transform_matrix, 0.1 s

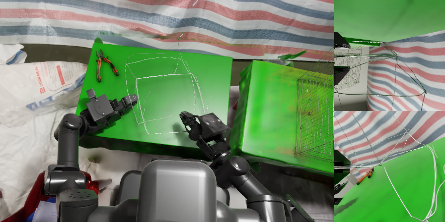R 408 -46 131, 73 61 -31, -57 28 -78, 3. L 484 168 100, 50 -87 -1, 2 0 100, 27. Camera 59 12 1246, 31 1 -95, 2 -100 -1
right matrix: 0.382 -0.566 0.731 0.408 -0.744 0.281 0.606 -0.046 -0.548 -0.775 -0.314 0.131; gripper: 0.003
left matrix: 0.867 0.017 0.499 0.484 0.499 -0.001 -0.867 0.168 -0.014 1.000 -0.009 0.100; gripper: 0.027

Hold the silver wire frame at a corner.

right matrix: 0.381 -0.565 0.732 0.408 -0.745 0.281 0.605 -0.046 -0.548 -0.775 -0.314 0.131; gripper: 0.000
left matrix: 0.866 0.023 0.499 0.488 0.499 0.002 -0.867 0.161 -0.020 1.000 -0.010 0.100
